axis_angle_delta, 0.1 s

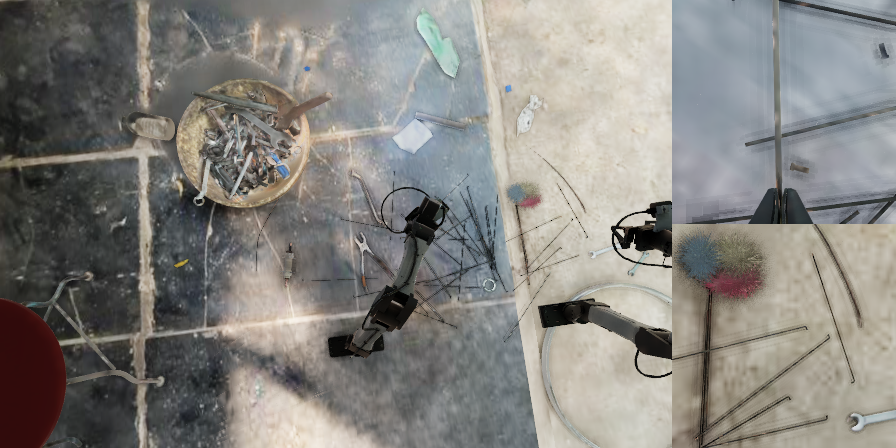R 278 -446 316, 50 -1 -87, 1 -100 2, 98. L 412 96 81, 26 -36 -90, -81 -58 0, 3. Camera 259 442 1343, 14 -2 -99, -14 -99 0

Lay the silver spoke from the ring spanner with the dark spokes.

right position: 0.0 0.0 0.0
left position: 0.1 -3.8 1.8; rotation: -0.64 -0.50 0.59 3.5; gripper: 0.0
